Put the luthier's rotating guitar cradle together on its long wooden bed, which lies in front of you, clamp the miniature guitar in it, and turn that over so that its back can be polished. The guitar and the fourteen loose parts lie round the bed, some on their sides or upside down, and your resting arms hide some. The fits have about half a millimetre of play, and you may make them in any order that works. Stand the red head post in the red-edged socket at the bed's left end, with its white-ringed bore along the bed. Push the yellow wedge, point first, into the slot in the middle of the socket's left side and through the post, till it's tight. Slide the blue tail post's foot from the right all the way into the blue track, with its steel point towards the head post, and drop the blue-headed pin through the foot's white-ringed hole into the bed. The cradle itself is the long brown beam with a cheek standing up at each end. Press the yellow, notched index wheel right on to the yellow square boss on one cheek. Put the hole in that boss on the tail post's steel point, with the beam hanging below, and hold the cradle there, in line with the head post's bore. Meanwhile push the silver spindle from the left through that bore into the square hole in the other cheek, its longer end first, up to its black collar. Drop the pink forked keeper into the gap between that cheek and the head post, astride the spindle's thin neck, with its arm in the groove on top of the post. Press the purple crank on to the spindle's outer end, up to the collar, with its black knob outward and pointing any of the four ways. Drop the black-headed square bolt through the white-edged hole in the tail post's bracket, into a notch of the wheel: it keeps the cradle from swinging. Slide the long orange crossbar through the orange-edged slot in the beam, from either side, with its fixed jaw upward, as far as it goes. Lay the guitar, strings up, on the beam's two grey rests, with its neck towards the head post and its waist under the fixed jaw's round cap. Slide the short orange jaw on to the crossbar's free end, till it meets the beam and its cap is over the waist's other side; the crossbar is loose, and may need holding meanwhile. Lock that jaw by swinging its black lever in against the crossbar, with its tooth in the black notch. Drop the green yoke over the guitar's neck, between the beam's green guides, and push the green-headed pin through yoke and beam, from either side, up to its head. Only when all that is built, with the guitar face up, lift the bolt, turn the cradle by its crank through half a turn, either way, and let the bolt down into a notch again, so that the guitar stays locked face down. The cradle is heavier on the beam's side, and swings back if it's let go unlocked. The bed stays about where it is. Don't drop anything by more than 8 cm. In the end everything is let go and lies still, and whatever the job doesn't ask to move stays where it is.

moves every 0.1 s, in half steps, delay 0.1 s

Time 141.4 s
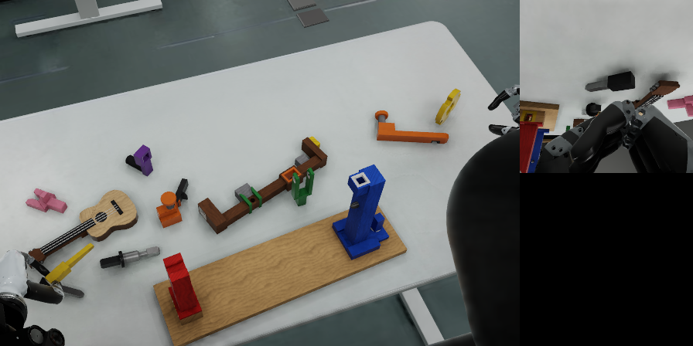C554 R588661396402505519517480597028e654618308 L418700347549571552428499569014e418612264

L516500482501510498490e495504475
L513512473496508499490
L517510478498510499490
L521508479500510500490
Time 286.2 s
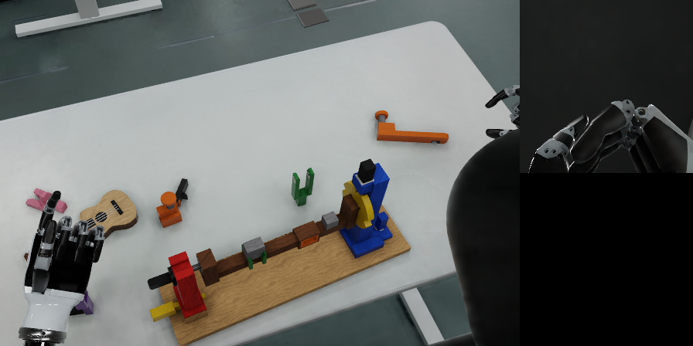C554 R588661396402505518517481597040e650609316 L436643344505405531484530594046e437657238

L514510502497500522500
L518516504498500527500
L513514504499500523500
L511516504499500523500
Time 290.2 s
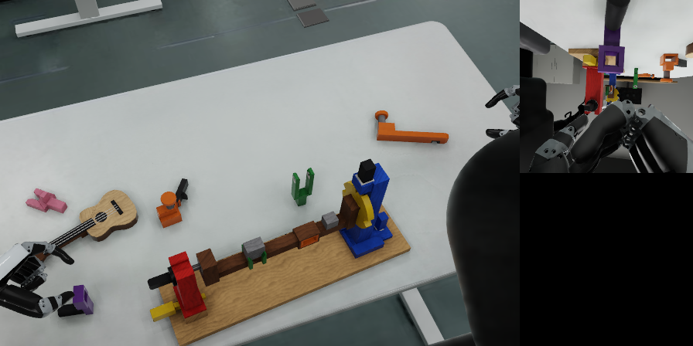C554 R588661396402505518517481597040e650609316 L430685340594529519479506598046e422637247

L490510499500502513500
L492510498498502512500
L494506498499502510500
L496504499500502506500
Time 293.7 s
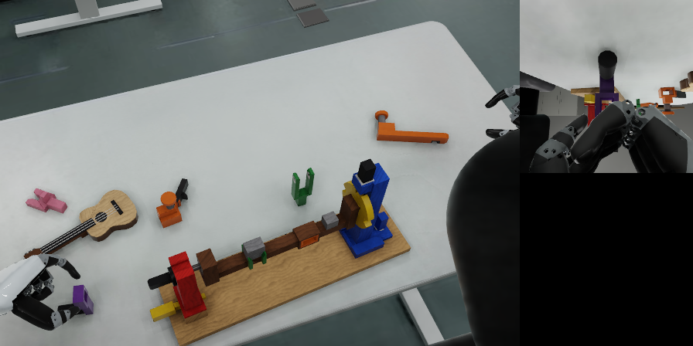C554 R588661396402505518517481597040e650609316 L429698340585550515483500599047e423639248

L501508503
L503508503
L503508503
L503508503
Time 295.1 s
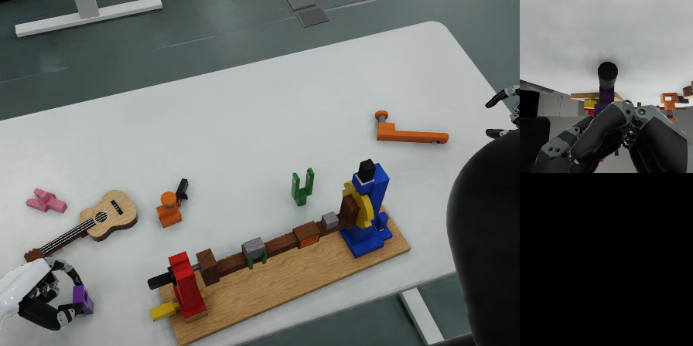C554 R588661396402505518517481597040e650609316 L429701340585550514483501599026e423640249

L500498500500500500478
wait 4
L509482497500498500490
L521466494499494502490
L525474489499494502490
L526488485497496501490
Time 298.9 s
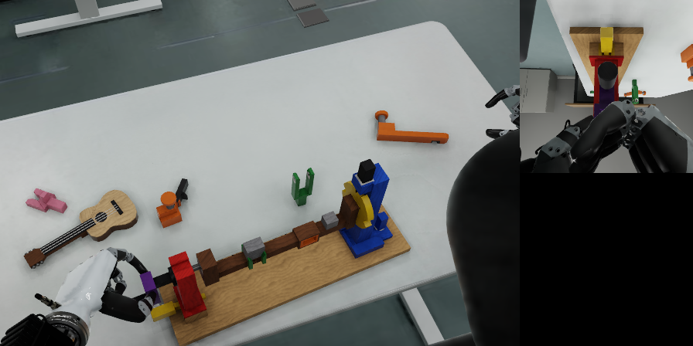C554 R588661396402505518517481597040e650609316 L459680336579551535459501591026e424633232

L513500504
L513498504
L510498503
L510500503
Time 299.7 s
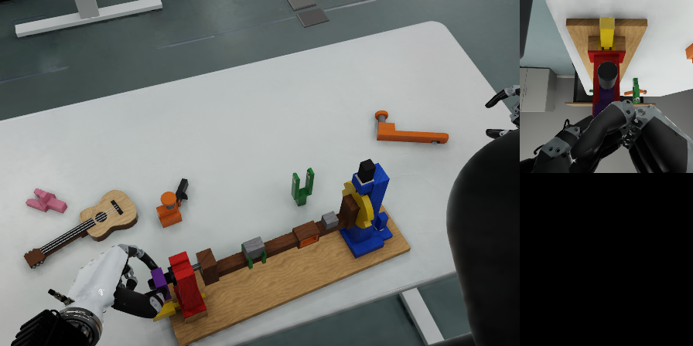C554 R588661396402505518517481597040e650609316 L463680337579550535459501591026e424635235

L510500503
L510500503
L506500502
hold
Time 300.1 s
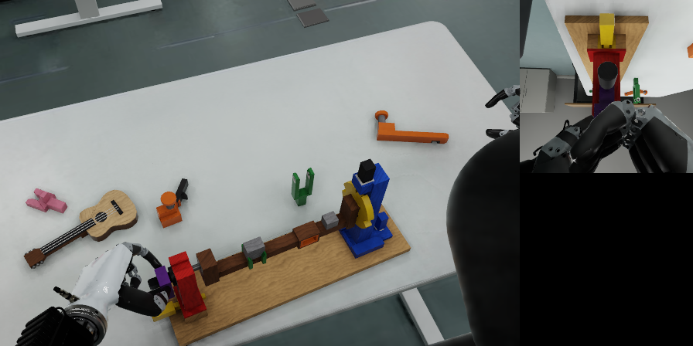C554 R588661396402505518517481597040e650609316 L464680338579551535459501591026e424636236

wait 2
L506500502
L508500502
L506500502
L504500499
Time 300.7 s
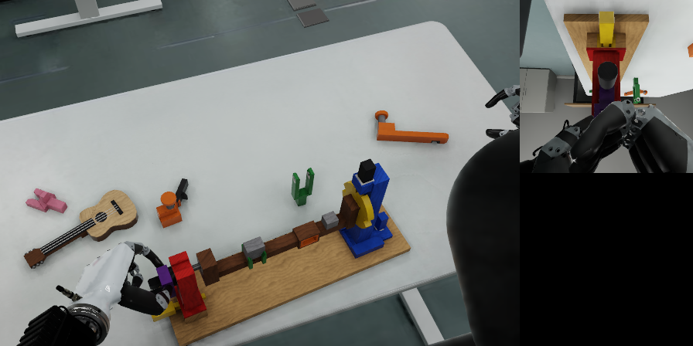C554 R588661396402505518517481597040e650609316 L465680338579551535459501591027e424636236

L504500499
L504500499
L504500499
L504500499
L504500499
L504500499
R500500500500500500487 L504500499501500498524
R500500500500500500487 L504500499501500498524
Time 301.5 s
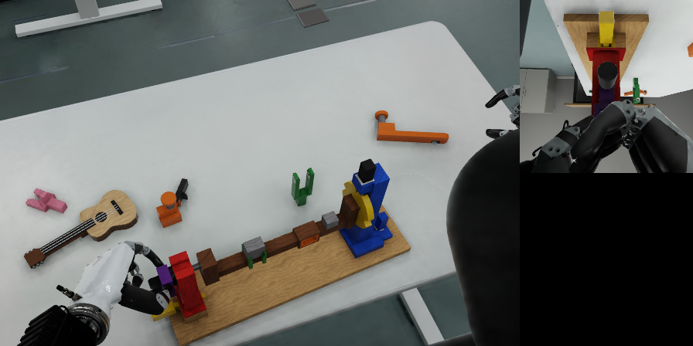C554 R588661396402505518517481597038e650609316 L465680338579551535459500591027e424637236

R500500500500500500495 L504500499501500498515
L503500499500500500505
hold
hold
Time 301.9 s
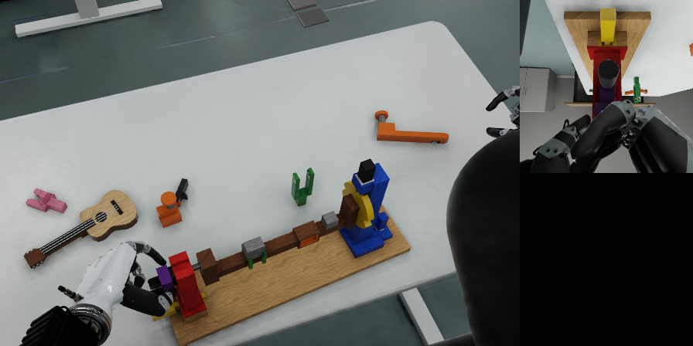C554 R588661396402505518517481597031e649609316 L465680338579550535459500591040e424637236

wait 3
R499510508499500496500 L490494499499502502500
R497518516497498491500 L478490497499504504500
R494522519497498491500 L470490497499504508500
R492520518497498491500 L468492494499504510500
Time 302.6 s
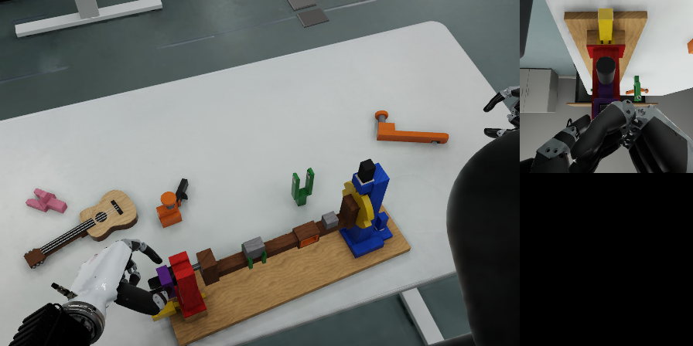C554 R588664398402509518516481597031e649610317 L463679338579551534461500592040e423634236

R493514510498498493500 L480494496498502506500
R496510513498498493500 L484502499498502508500
R496518518497498491500 L482504503499506510500
R496520520497498489500 L481504507499506510500e492482512
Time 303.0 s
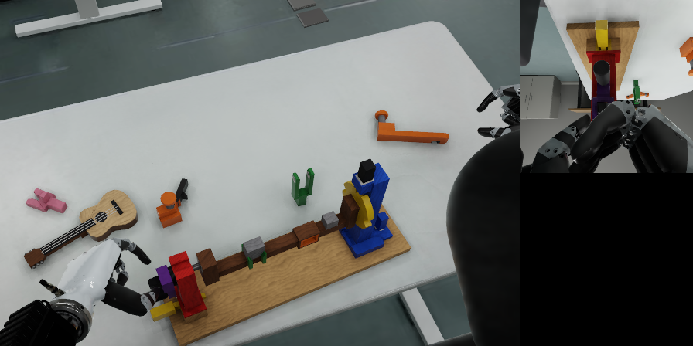C554 R587667401403516517514483597031e647611320 L460678338577555531463499593040e422631235

R494520519497498489500e493514510 L481502508499506510500
R493520521497498491500e493516510 L478498510502506513500
R496526518495498490500 L479502508500506513500
R496520513497498491500 L486502506499504508500
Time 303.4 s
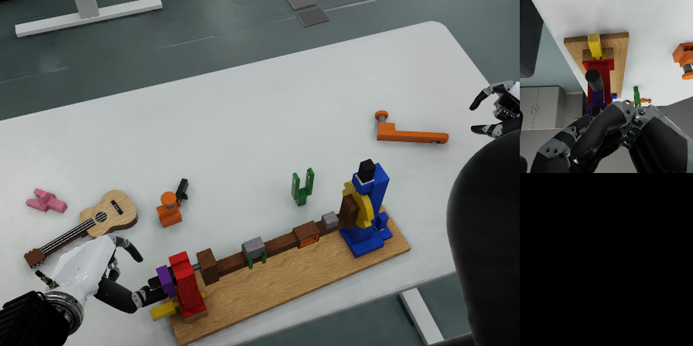C554 R586672406404525515511484598031e645613322 L456679339574562527469496595040e421629238

R495516515499498491500 L487502508499504508500
R496520518497498489500 L487508508499506510500
R494522519495500488500 L485506514500506513500
R494520519497500489500 L487506515501506511500
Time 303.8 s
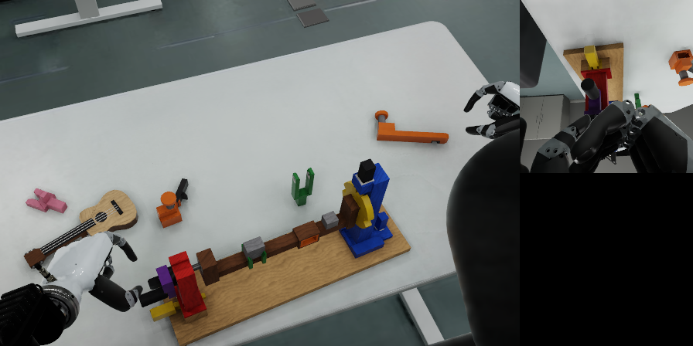C554 R586676409406531514509485598031e643614325 L454681340571567524472495596040e420629239

R493520517498498487500 L487506515501504511500
R495520515497498489500 L488508513501504511500
R493520515497498491500 L489506513501504511500
R491524514495496488500 L489506513499504510500
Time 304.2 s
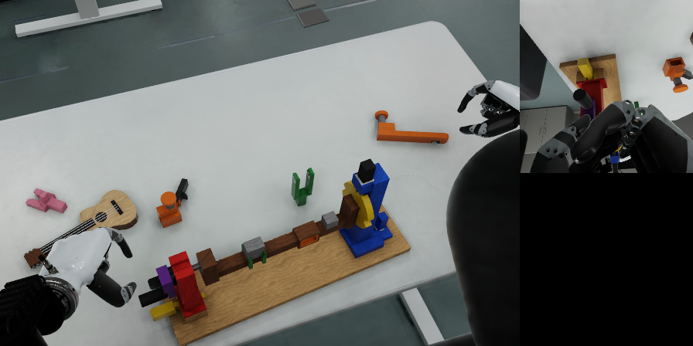C554 R585680412409540512508486599031e640615328 L451683342566572522476493597040e420630242

R489524513495496488500 L489506515501504511500
R491522516497496489500 L486506517501504511500
R491524514497496489500 L489506515499504510500
R491526514495498490500 L488506517501504511500
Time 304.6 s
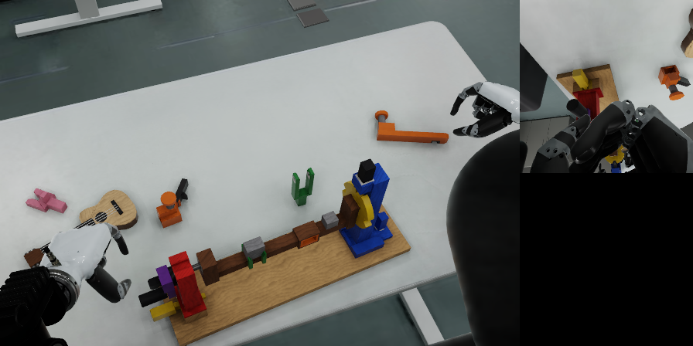C554 R584685415413548509504489599031e636616331 L449685345560577519479492598040e420632245

R491518508496498492500 L491502514502502507500
R494516511499498491500 L489504513499502508500
R497520516497498489500 L487508515499504510500
R496522518495498488500 L486506519501504511500
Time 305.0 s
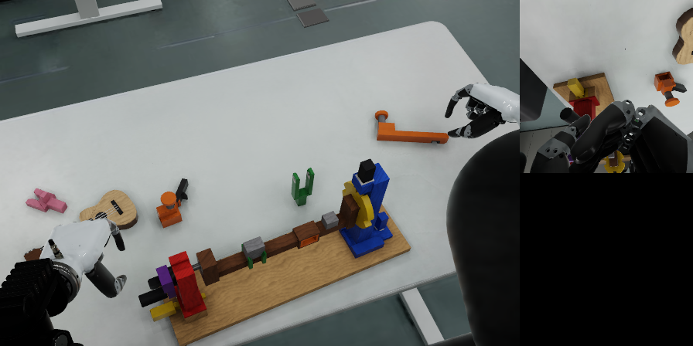C554 R583689418416554507503491600031e633618334 L447686347555581517482491598040e420633247

R494522519495498488500 L488506519500504513500
R496522520495498488500 L488506519500502513500
R495522517495498488500 L487504521501502511500
R497524516497498489500 L485504520499504510500
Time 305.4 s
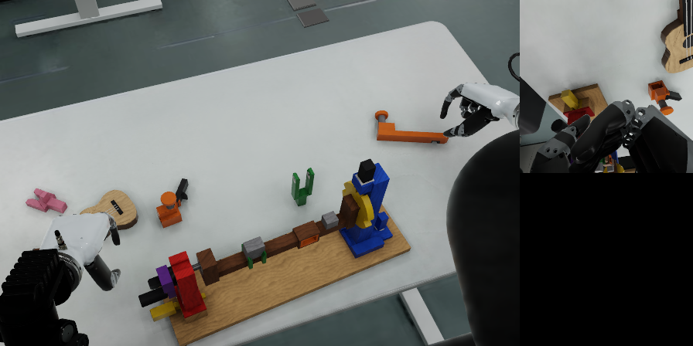C554 R583694421421561504501494600031e628620338 L444688350548586516486490598040e421634251

R495524515498498487500 L484504522498504512500
R496528511498498487500 L483502522500504513500
R496526513498498487500 L484502522501504511500
R498528512496498486500 L483504522498504512500
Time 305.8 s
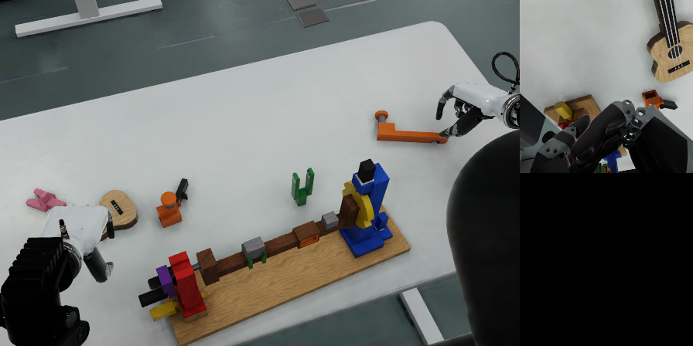C554 R583699425427568503500496600031e622622340 L441690354541590514490490599040e421635255

R496524511497498489500 L488504519499504510500
R496514505 L487502521499504510500
R498506499 L483506522498504512500
L481504526500504515500
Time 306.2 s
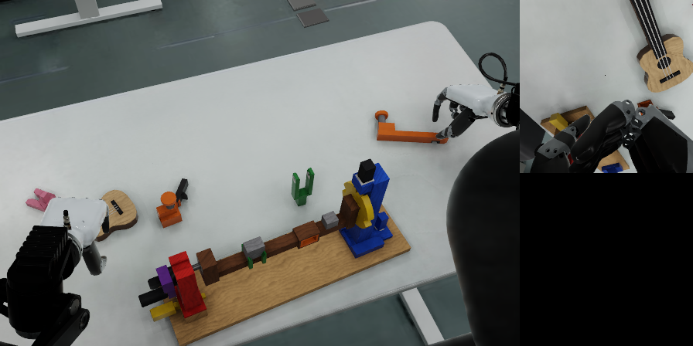C554 R582702427431572501499497600031e618625342 L437692358532594511494490599040e421636260

L484506524500506515500
L486504523500506513500
L484504522500504513500
L484506524500504515500
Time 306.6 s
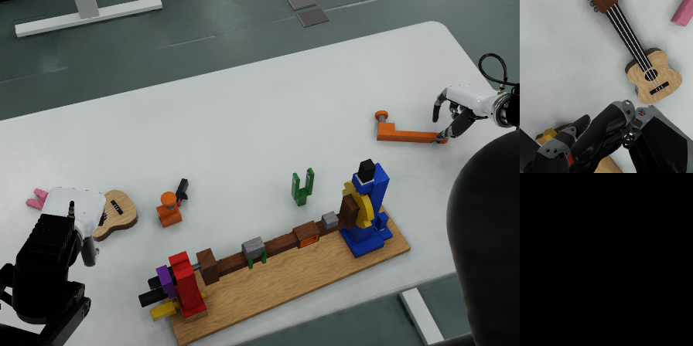C554 R583702426431572501499497600031e618625342 L433693362522597509499491600040e422636264

L484506524500506515500
L484506524501506515500
L486502519501504511500
L486502517499506510500
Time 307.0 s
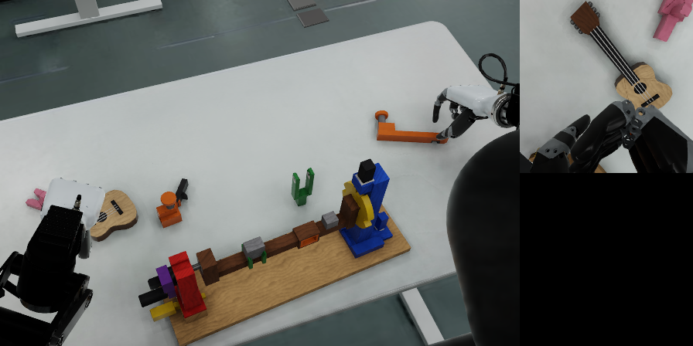C554 R583702426431572501499497600031e618625342 L430695366513599508504491600040e423636268

L479504519500506515500
L478504522500506515500
L480504523500508513500
L486500519501506511500
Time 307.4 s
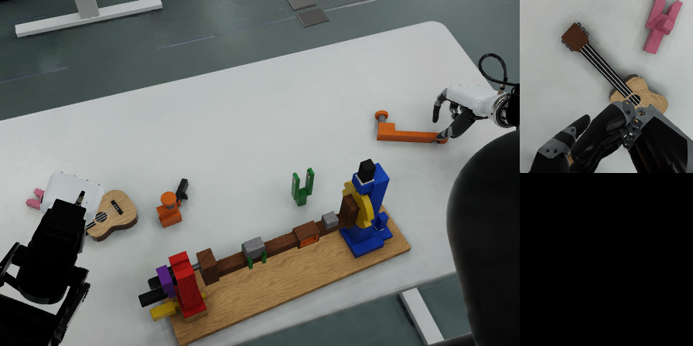C554 R583703426431572501499497600031e618625342 L426697369504600507509493599040e424635271

L484500518499504510500e501480523
L483500522498506512500e502476528
L473486531501506515500
L478492529501506515500
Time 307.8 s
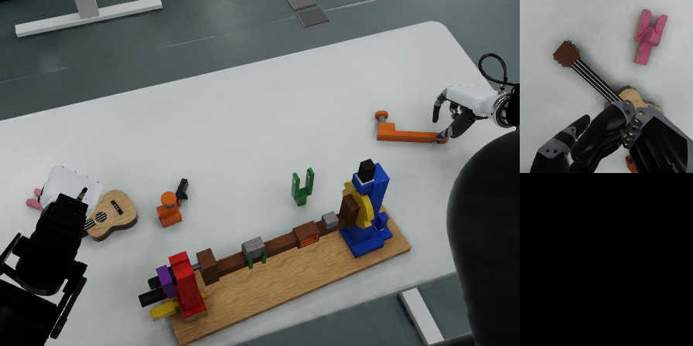C554 R583703426431572501499497600031e618625342 L423698373495600506514495599040e424633276

L485498520500504513500
L487500521498506512500e506480527
L484500524498506512500e507476532
L479484533502506513500
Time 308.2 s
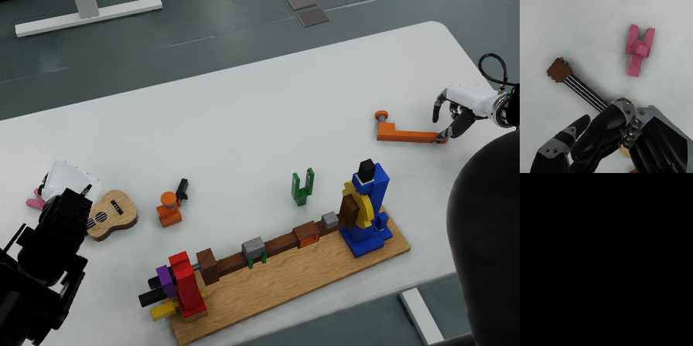C554 R583703426431572501499497600031e618625342 L419699376486599504519499598040e426631280

L485490529502506513500
L487498521501504511500
L491500516500504506500e508482521
L492502512500504506500e507480523
